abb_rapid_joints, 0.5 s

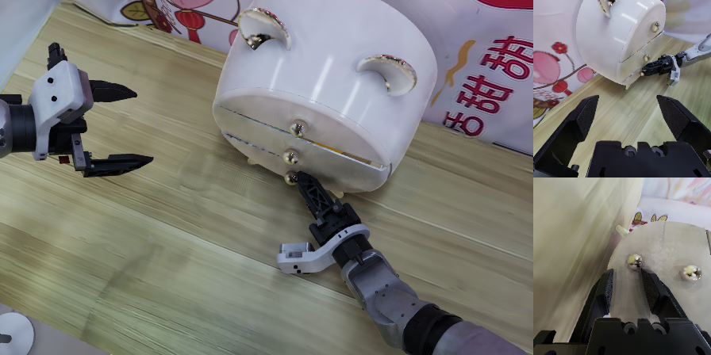R joints -70 -26 107 21 -11 17 -32, 345 55 51, 61 76 -23, 1 29 96, 37. L joints -4 77 19 5 -46 24 -67, 288 251 189, 56 -66 -50, -77 -64 0, 81. Camera 110 16 711, 32 13 -94, 39 -92 0
T_ROB_R: MoveAbsJ [-70.4,-26.0,106.9,21.2,-11.4,16.7,-32.1], vmax, fine, tool0;
T_ROB_R: g_MoveTo 37.1;
T_ROB_L: MoveAbsJ [-4.3,76.6,18.9,4.8,-45.7,24.1,-66.9], vmax, fine, tool0;
T_ROB_L: g_MoveTo 81.4;

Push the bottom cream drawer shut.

T_ROB_R: MoveAbsJ [-70.8,-35.4,107.5,0.6,-12.8,29.1,-31.8], vmax, fine, tool0;
T_ROB_R: g_MoveTo 77.0;
T_ROB_L: g_MoveTo 81.8;
